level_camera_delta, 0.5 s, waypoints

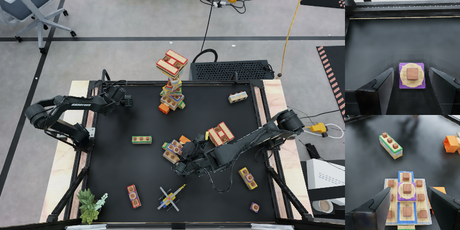R 35 891 231, -64 62 45, 57 0 82, 45. L -304 991 547, -1 77 64, 100 0 1, 45. Camera 1010, 0 91 41, 100 0 0

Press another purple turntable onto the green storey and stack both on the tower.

R500500500500500500501 L498508503500500500455
